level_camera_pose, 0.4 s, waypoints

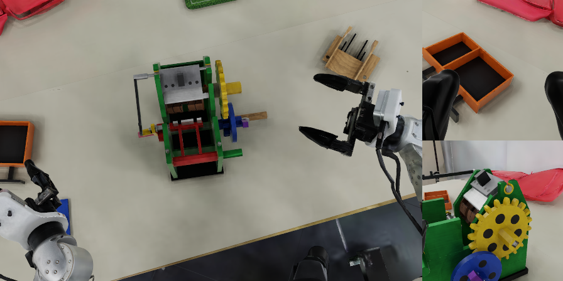R 153 628 217, -95 -11 31, 31 1 95, 81. L -295 660 107, -61 32 73, 72 -16 67, 49. Camera 835, 0 97 25, 100 0 0
R538657304405489531531501595081 L426665277439532573572484567049

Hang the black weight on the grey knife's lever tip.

R538657304405489531531502595081 L418670267432532566566490574049
